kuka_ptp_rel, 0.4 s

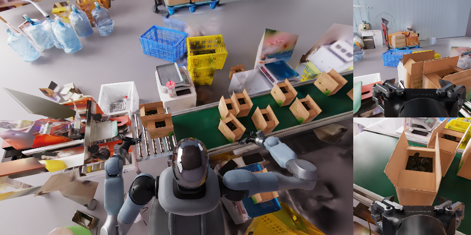R joints -3 7 -63 81 64 2 -30, 480 -446 105, 56 44 -71, 62 -79 0, 104. L joints 96 -60 -71 -134 -41 33 22, 422 339 351, 93 -24 -28, -26 -97 -2, 104. Camera -198 35 1466, 54 1 -84, -1 -100 -3

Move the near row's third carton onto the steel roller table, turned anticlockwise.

R: PTP_REL {A1 -1.56, A2 2.98, A3 -0.61, A4 2.07, A5 2.87, A6 -1.49, A7 8.43}
